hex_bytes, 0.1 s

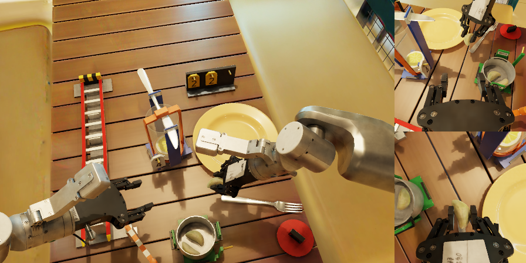R 48 713 281, -53 84 11, 23 2 97, 24. L -113 636 218, 76 47 44, 49 1 -87, 45. Camera 809, 0 87 50, 100 0 0

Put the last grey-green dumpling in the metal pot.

82974E7F17BD7E585FD2280080080080080080055C
